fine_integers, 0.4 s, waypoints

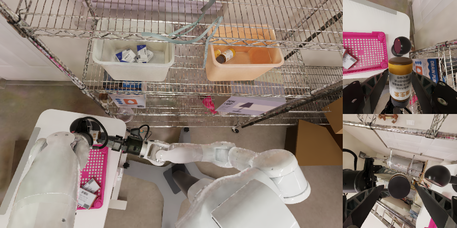R 411 244 226, 66 69 29, 38 3 -92, 81. L 447 283 248, 38 3 -92, 76 -57 30, 49. Camera 225 91 876, 21 -22 -95, -52 -85 8
41051,24417,22613,-12797,3289,-8720,8089,44711,28258,24811,26027,13667,5364,4944

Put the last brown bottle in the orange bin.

44587,27986,24150,-12818,3263,-8852,7430,44709,28235,24820,26028,13675,5360,778
